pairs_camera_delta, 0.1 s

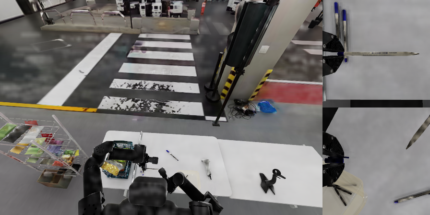R 95 647 1176, 18 40 90, 83 -55 8, 12. L -146 539 1212, 3 70 71, -9 71 -69, 6. Camera 1377, 1 -70 -72

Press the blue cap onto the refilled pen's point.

R: position x=+4 y=-17 z=-2 rotation rx=+2.9 ry=-2.4 rz=-8.1 grip=-12 | L: position x=+12 y=+4 z=+4 rotation rx=+0.0 ry=-0.3 rz=+0.1 grip=-6
